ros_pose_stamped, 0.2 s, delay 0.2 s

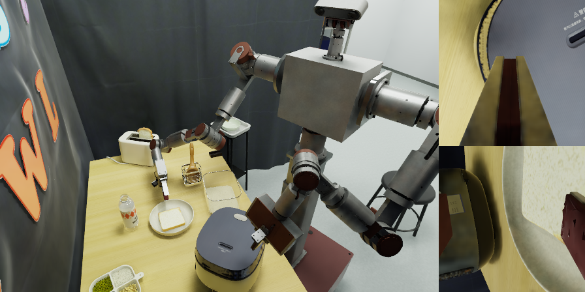R 504 -423 101, 37 84 -40, -13 -38 -91, 52. L 525 126 296, 23 -26 -94, -9 -97 24, 0. Base. Camera 951 409 1010, -57 -60 -56, -72 69 0
right_pose: {position: {x: 0.5037, y: -0.4229, z: 0.1015}, orientation: {x: -0.823, y: 0.158, z: -0.122, w: 0.532}}
right_gripper: {position: 0.0517}
left_pose: {position: {x: 0.5246, y: 0.1260, z: 0.2957}, orientation: {x: 0.984, y: -0.030, z: 0.122, w: 0.127}}
left_gripper: {position: 0.0000}
base: {forward: 0.0000, left: 0.0000, turn_left: 0.000}

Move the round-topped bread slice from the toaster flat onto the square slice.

right_pose: {position: {x: 0.5035, y: -0.4232, z: 0.1081}, orientation: {x: -0.823, y: 0.158, z: -0.122, w: 0.532}}
right_gripper: {position: 0.0431}
left_pose: {position: {x: 0.5246, y: 0.1258, z: 0.2957}, orientation: {x: 0.984, y: -0.030, z: 0.122, w: 0.127}}
